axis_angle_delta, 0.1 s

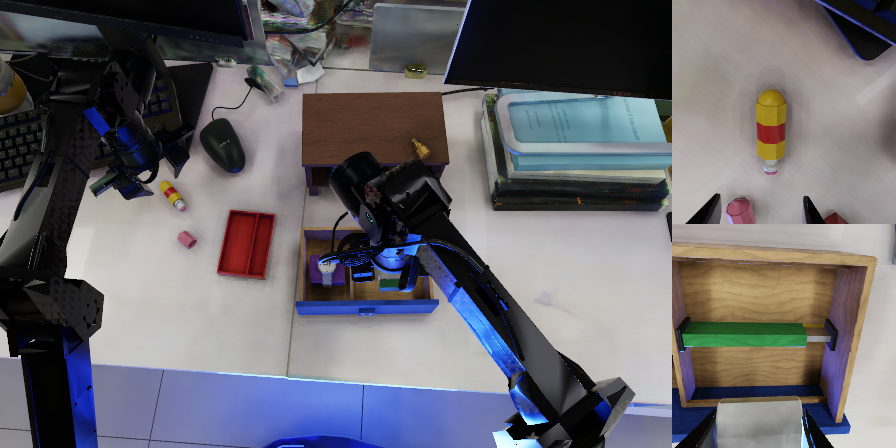R 350 -71 101, 4 -10 -99, 14 -98 11, 43. L 473 300 79, 0 -1 -100, 70 -72 1, 41. Camera 145 -5 769, 37 3 -93, 7 -100 0

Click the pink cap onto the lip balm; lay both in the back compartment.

right position: 0.0 0.0 0.0; rotation: -0.86 -0.11 -0.50 0.1; gripper: 0.0
left position: 0.0 0.0 0.0; rotation: 0.00 1.00 0.01 0.1; gripper: 4.0
